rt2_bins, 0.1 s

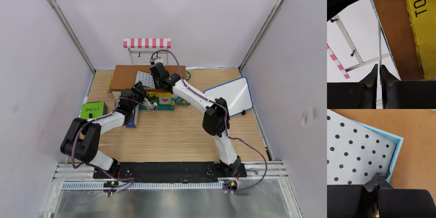R 472 51 176, 77 22 -60, 29 -96 3, 0. L 448 159 193, 89 -41 -22, -8 35 -93, 4. Camera -116 13 863, 51 2 -86, -1 -100 -2

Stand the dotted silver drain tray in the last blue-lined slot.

0 128 128 127 128 128 128 255 128 128 130 128 128 128 255
